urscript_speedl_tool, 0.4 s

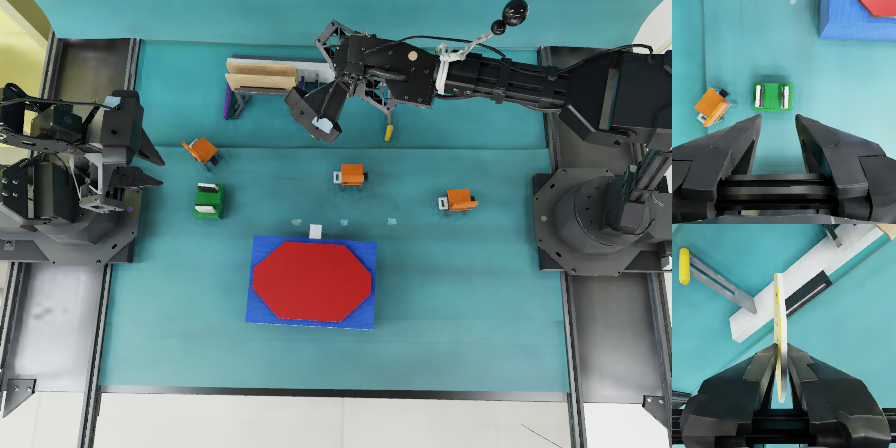R 44 686 414, 5 90 43, -73 -27 63, 4. L -264 646 228, 49 87 -1, -1 0 -100, 25. Camera 869, 0 97 22, 100 0 0

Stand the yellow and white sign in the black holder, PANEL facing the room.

speedl(in_tool([-0.067, 0.082, 0.055, 0.39, 0.57, 1.15]), a=5) # right
rq_move(255) # right
speedl(in_tool([0.000, 0.000, 0.000, 0.00, 0.00, 0.00]), a=5) # left
rq_move(158) # left
